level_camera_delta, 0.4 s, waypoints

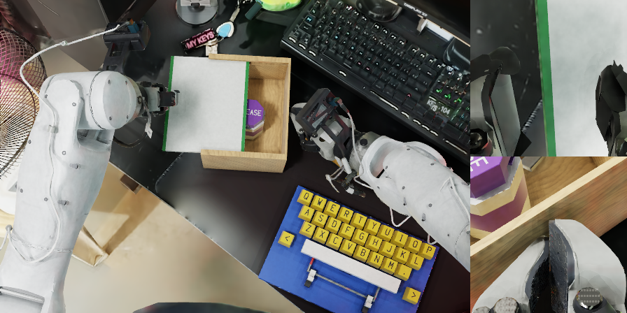R 106 1005 347, -71 41 58, 63 0 78, 0. L -126 949 358, 30 89 36, 95 -29 -8, 37. Camera 1079, 0 97 26, 100 0 0

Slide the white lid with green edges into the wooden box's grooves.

L503515502499500501501
